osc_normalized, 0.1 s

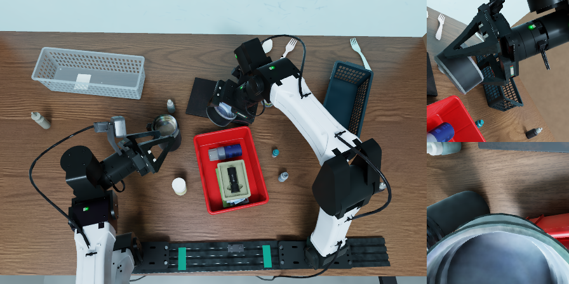R 375 4 167, 9 49 -87, -23 -84 -50, 79. L 252 150 264, 62 -78 -10, -47 -46 75, 92. Camera 4 45 891, 36 -2 -93, -1 -100 2

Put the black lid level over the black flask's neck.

[-0.109, -0.004, 0.092, 0.154, 0.171, -0.087, -0.48, -0.015, -0.056, 0.008, -0.066, 0.065, -0.130, -1.00]
